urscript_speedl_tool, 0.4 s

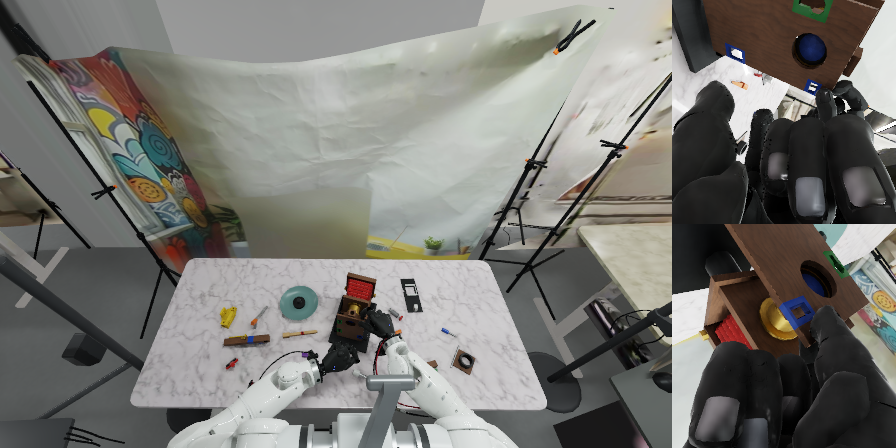R 100 1103 535, -94 18 28, -28 1 -96, 3, tips 30 -146 200, 34 -141 180, 12 -122 113, 25 -126 115, 25 -115 98. L 43 1163 436, 25 80 54, 85 -45 27, 30, tips -16 147 191, -4 177 195, -9 130 109, -4 127 98, 8 126 85. Camera 1320, 0 73 69, 100 -1 0

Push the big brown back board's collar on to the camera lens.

speedl(in_tool([0.000, -0.012, 0.001, 0.00, 0.00, 0.00]), a=5) # right
rq_move(255) # right
set_thumb([0.000, 0.000, 0.000]) # right
set_index([0.000, 0.000, 0.000]) # right
set_middle([0.000, 0.000, 0.000]) # right
set_ring([0.000, 0.000, 0.000]) # right
set_little([0.000, 0.000, 0.000]) # right
speedl(in_tool([0.000, 0.000, 0.000, 0.00, 0.00, 0.00]), a=5) # left
rq_move(173) # left
set_thumb([0.000, 0.000, 0.000]) # left
set_index([0.000, 0.000, 0.000]) # left
set_middle([0.000, 0.000, 0.000]) # left
set_ring([0.000, 0.000, 0.000]) # left
set_little([0.000, 0.000, 0.000]) # left
